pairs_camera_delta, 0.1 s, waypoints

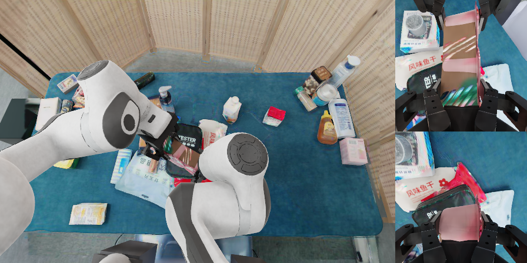R 14 110 651, -20 23 95, -52 80 -30, 52. L -82 51 661, 36 52 77, -51 80 -30, 52. Camera 840, -1 -36 -93

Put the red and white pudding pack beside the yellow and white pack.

R: position x=+0 y=-2 z=+0 rotation rx=+0.1 ry=+0.0 rz=+0.4 grip=-40 | L: position x=+6 y=+0 z=+4 rotation rx=-0.9 ry=+1.3 rz=+0.2 grip=-40
